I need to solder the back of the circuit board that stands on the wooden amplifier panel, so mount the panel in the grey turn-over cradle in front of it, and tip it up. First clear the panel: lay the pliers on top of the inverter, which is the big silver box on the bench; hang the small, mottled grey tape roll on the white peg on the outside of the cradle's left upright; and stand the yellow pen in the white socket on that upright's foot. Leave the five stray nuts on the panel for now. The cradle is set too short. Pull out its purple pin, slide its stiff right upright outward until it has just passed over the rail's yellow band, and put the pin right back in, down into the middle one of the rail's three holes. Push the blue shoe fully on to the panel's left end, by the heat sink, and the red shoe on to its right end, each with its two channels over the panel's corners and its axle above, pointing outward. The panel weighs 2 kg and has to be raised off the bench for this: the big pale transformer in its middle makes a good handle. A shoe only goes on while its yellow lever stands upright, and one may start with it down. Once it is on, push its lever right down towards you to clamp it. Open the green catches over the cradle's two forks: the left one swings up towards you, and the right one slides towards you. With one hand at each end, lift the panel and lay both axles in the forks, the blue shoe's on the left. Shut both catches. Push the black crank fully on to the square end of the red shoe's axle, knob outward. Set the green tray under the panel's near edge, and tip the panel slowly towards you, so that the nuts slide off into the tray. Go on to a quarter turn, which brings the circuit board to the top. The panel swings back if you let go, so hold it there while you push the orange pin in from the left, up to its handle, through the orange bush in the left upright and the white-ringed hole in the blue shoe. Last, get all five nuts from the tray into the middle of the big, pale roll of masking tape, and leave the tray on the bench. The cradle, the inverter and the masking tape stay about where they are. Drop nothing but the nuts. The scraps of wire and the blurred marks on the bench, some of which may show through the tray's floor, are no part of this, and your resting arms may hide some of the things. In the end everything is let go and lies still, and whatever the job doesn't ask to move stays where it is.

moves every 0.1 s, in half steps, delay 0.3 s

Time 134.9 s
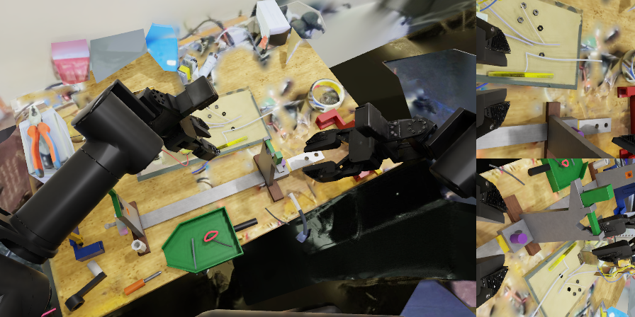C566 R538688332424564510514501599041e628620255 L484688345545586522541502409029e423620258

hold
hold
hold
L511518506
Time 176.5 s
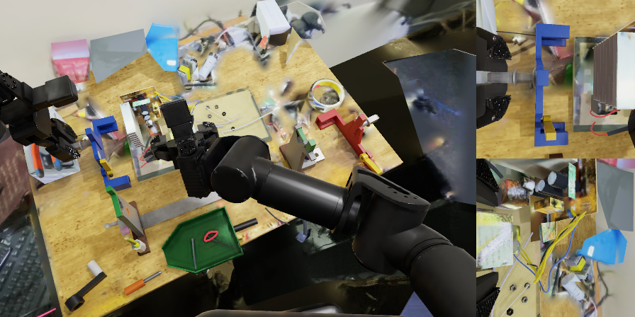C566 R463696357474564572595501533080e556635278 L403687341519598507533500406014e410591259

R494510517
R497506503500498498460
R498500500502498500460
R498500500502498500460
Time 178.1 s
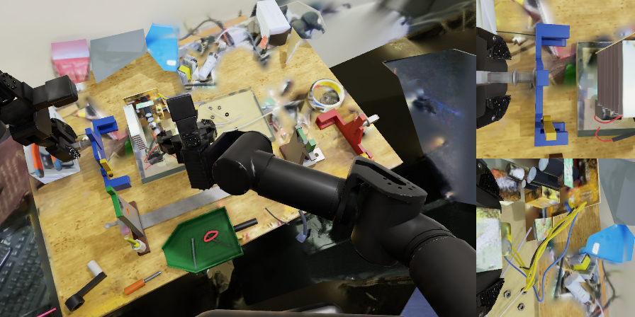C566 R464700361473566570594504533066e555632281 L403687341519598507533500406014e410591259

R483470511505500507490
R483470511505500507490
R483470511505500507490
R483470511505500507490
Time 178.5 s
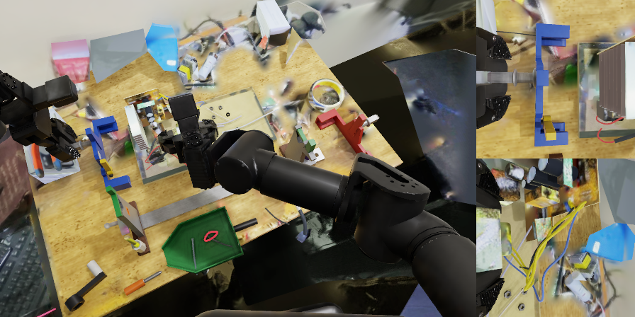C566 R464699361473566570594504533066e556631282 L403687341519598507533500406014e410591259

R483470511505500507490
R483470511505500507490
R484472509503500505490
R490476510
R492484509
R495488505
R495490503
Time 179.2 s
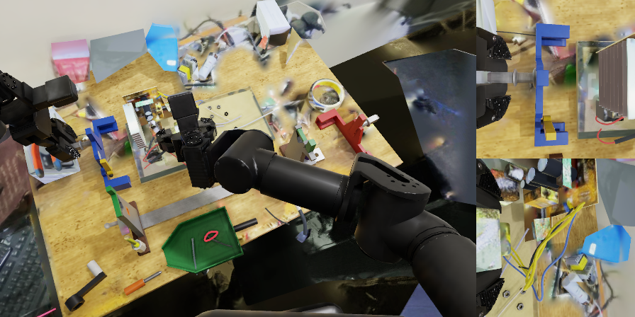C566 R463698361472565570594506533066e556631282 L403687341519598507533500406014e410591259

R495490503
R495490505
R495490505
R495490503
R495492503
R495492503
R495492503
R495492503
R495492503
R497494503
R500496502
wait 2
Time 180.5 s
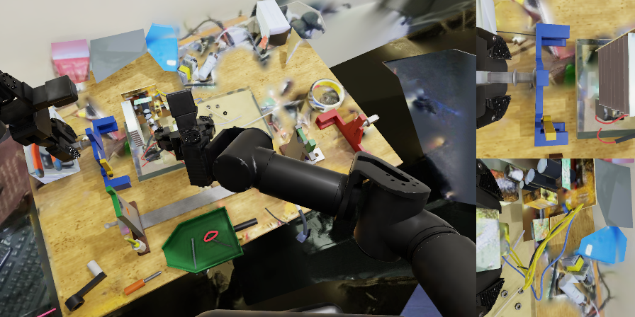C566 R462696362471565570594506533066e556631282 L403687341519598507533500406014e410591259

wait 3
L504502499500500498490
L509506498501498496490
L511508498
L511510498499498496490
L511508498
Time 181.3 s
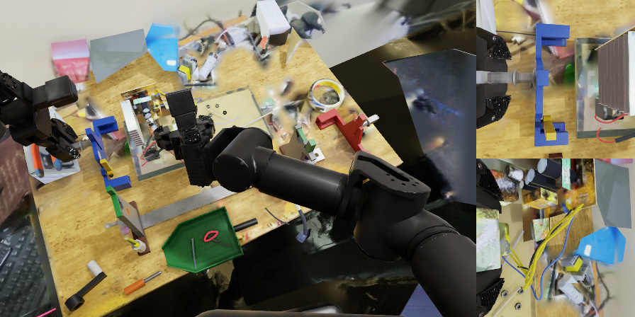C566 R462696362471565571594506533066e556631282 L403687341519598507533500406014e410591259

L511508498499498496490
L511506498
L510506500
L512504503
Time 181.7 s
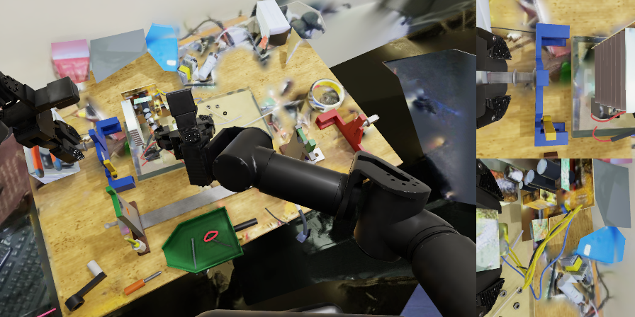C566 R462696362471565571594506533065e556631282 L405689340522597507534499406014e410592259

L514504503
L516502503
L513502505
L515500507
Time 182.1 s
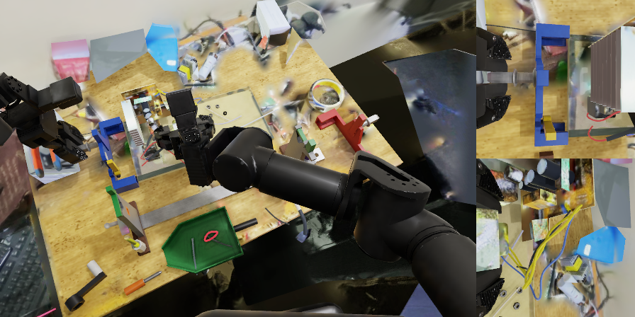C566 R462696362471565571594506533065e556631282 L407689340522597507534499406014e410592259

L519500508
L521500509
L523500507
L519500506
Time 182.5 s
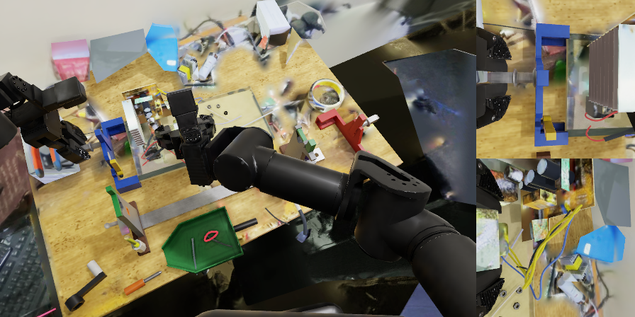C566 R463696362471565571594506533065e556631282 L408690341522597507535499406014e411592260

L519500506
L523500509
L523500509
L519500508
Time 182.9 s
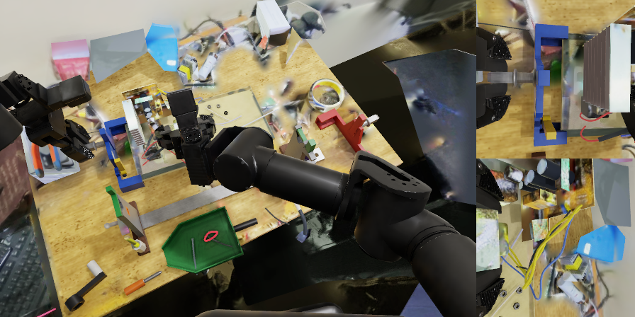C566 R463696362471565571594506533065e556631282 L410690341522597507535499406014e411592260

L515502505
L515502505
L517502506
L517502506
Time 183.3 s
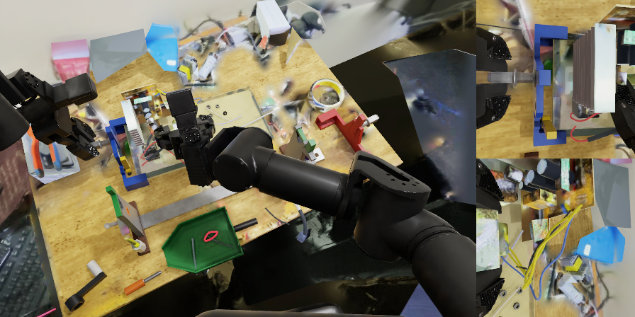C566 R462696362471565571594506533065e556631282 L413690343522597507534499406014e412592261

L517502506
L515502505
L517502506
L519502506
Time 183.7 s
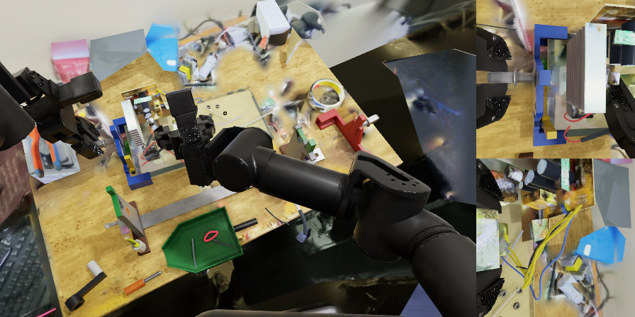C566 R462696362471565571594506533065e556631282 L416690343522597507535499406014e413592262

L521502507
L500500500500500500490
L500500500
hold
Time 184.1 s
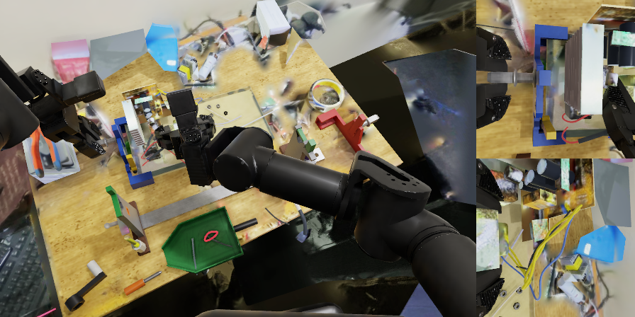C566 R463696362471565571594506533065e556631282 L416690344522597507535499406014e414592262

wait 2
L504500501500500500518
L502500500500500500518
L502500500500500500515
L498502500500500500507
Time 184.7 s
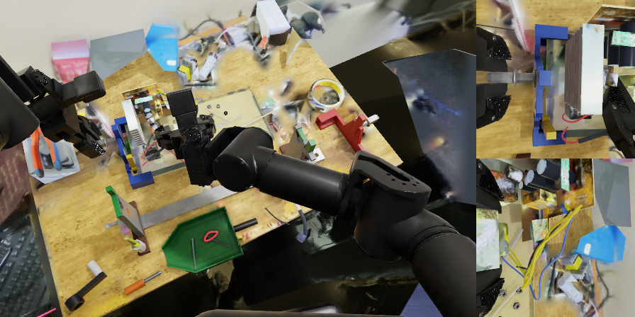C566 R463696362471565571594506533065e556631282 L416690344522597507535499406015e414592262

hold
L498504498
L499504496
L499504496
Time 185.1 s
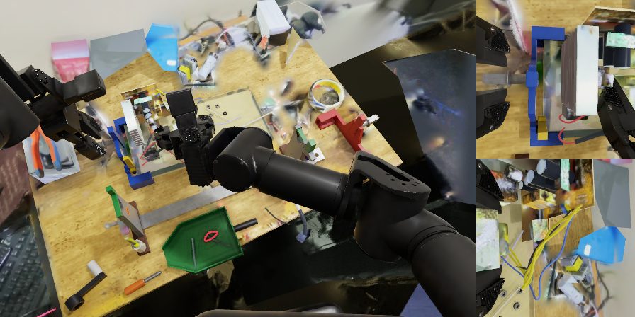C566 R462696362471565571594506533065e556631282 L417689344522597507535499406031e414592262

L502512498502498492500
L506522501505498485500
L507536497507498477500
L511540498508500473500
L505530495504498482500
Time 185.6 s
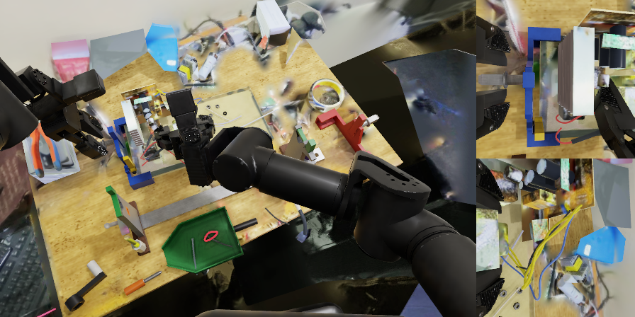C566 R462696362471565571594506533065e556631282 L418690345526596509535499406031e414593262

L507528495503498484500
L510522500506500483500
L505528497503498484500
L505524495504496491500e540544505
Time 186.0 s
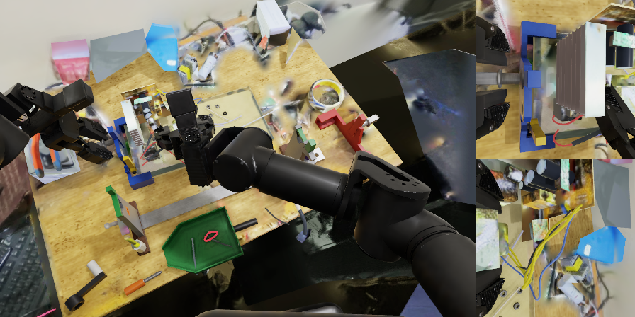C566 R462696362471565571594506533065e556631282 L420695346540590514534499406031e416603261

L503516497503496495500
L499506496
L498502498
L497504497
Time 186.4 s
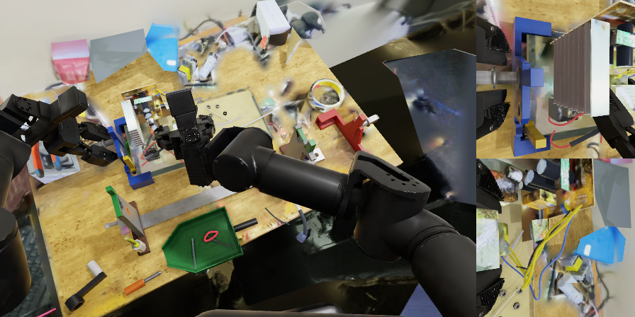C566 R462696362471565571594506533065e556631282 L422698346548586518535500406031e424611263

L497504497
L497504497
L498504498
L498504498
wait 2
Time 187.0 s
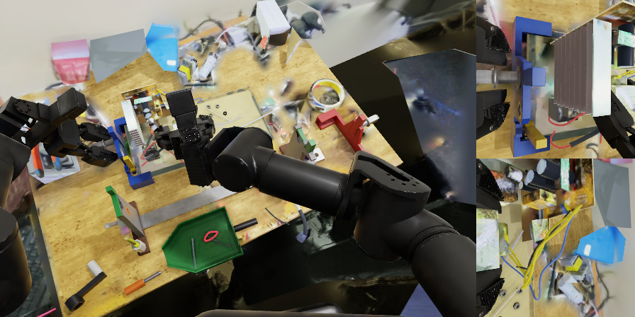C566 R462696362471565571594506533065e556631282 L422699346549585518536500407031e424612263

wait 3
L500504500510502500500
L502508500520504500500
L503510497524502501500e407466447
L506504493524504501500
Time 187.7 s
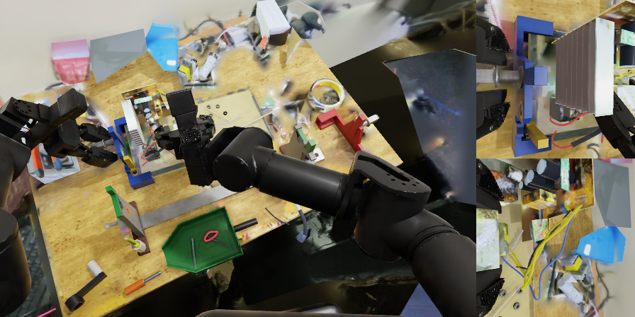C566 R463696362471565571594506533065e556631282 L422699346549585519535501406031e422611262

L507506495518506500500
L508504500512504501500
L510504502508502500500
L512502501
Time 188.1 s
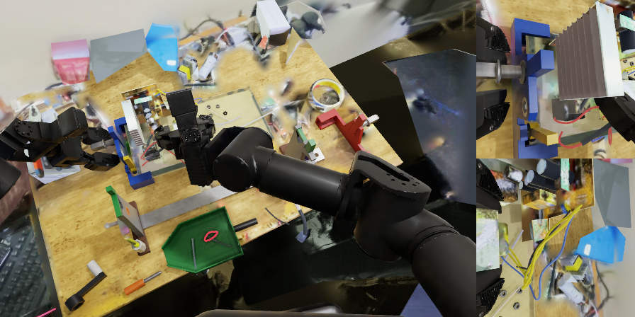C566 R463696362471565571594506533065e556631282 L422701346549581533534517408031e409608254

L512502501
L516502501
L516502503
L514500503
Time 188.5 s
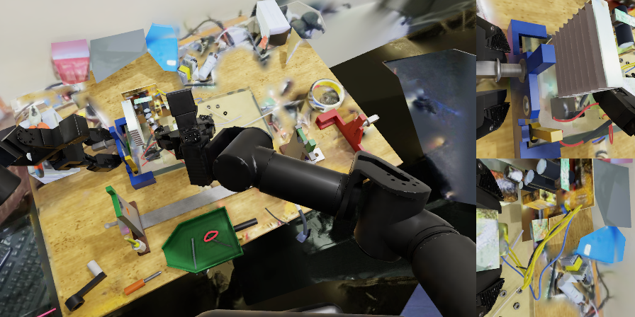C566 R463696362471565571594506533065e556631282 L423702347549579537533522408031e408608252

L514498503
L518498504
L518500504
L518500504
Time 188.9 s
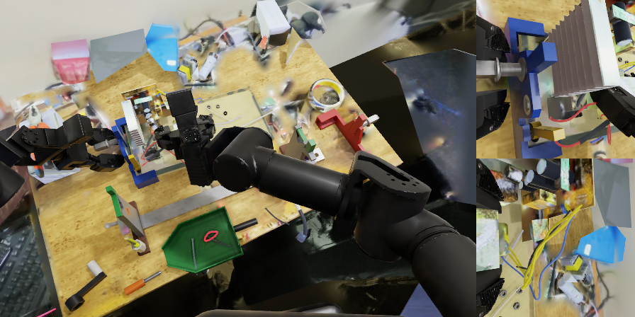C566 R463696362471565571594506533065e556631282 L425702347549579537534522408031e408608252

L520500502
L522500503
L524500503
L524500501
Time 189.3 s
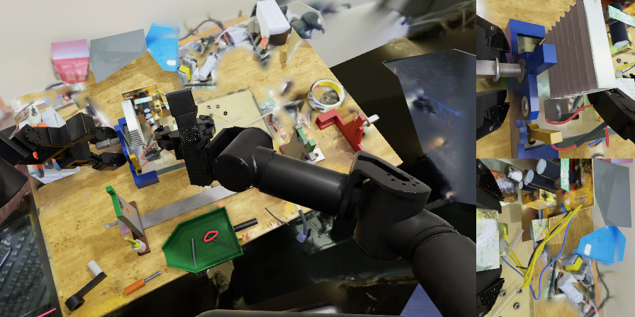C566 R463696362471565571594506533065e556631282 L426702348548579537534522409032e408608253

L500500500500500500500
R496498499 L500500500
R496498499
L504500501
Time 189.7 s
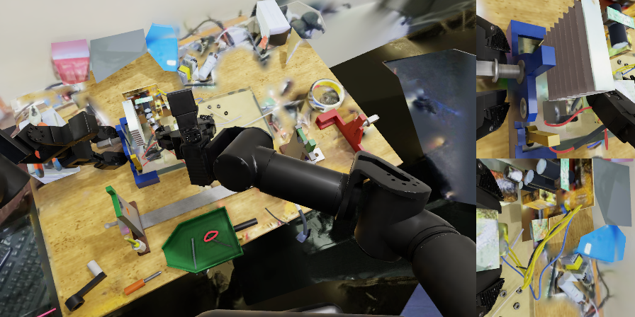C566 R463696362472565571594506533065e556631282 L426702348548580537535522409032e408607253

L506498501
L506498501
L494476490
L483454482
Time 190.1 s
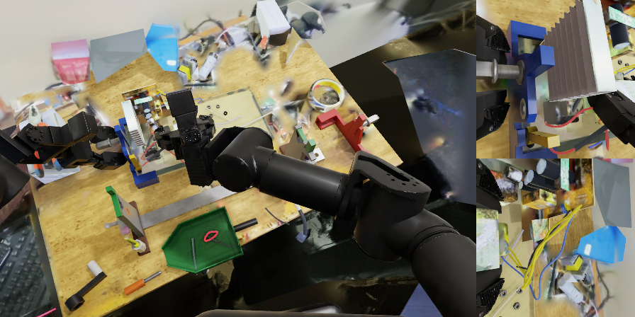C566 R463696362471565571594506533065e556631282 L426702348548580537535522409032e408607253

L472440480
R503502503 L473438482
R503502503 L475444482
R503500503 L484464490
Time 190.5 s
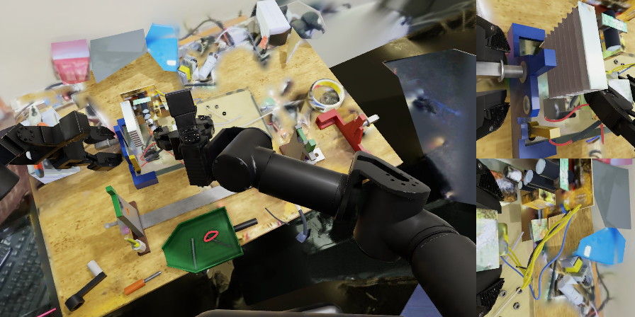C566 R462696362471565570594506533066e556631282 L423697346548580537535521409032e403603250

R503502505502502500490 L487472493
R501502504e498490508 L490474490
R499502504504502499490e496490507 L486474491
R499502504 L489478494
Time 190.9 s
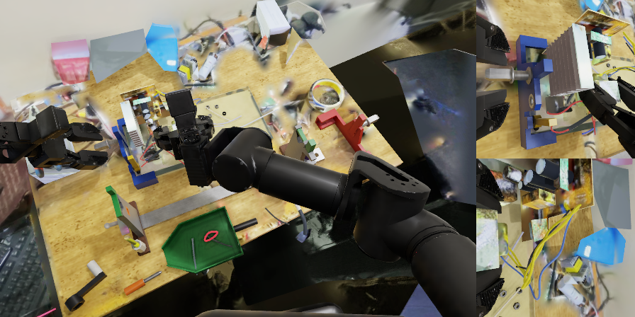C566 R462696362471565571594506533066e555631282 L419688343548579537535522409032e397597244

R503504505 L491482496
R503498507 L495488497
R503504505 L498494500
R503508505
